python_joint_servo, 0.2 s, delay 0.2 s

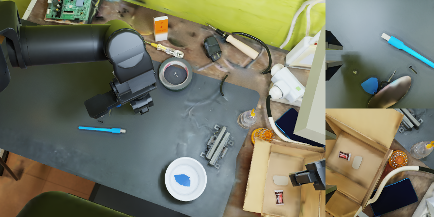R joints -78 -74 82 -115 -114 82 -31, 312 -323 179, 0 1 -100, 61 -79 0, 69. L joints -68 33 -90 -88 -66 -69 -45, 358 122 49, 1 -2 -100, 68 74 -1, 17. Camera 157 -23 873, 25 10 -96, 36 -93 0
right.servo_j([-1.356, -1.288, 1.438, -2.010, -1.990, 1.438, -0.548])
right.gripper.move(0.069)
left.servo_j([-1.180, 0.573, -1.569, -1.532, -1.148, -1.203, -0.785])
left.gripper.move(0.017)

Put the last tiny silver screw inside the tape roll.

right.gripper.move(0.070)
left.servo_j([-1.173, 0.630, -1.553, -1.508, -1.214, -1.228, -0.711])
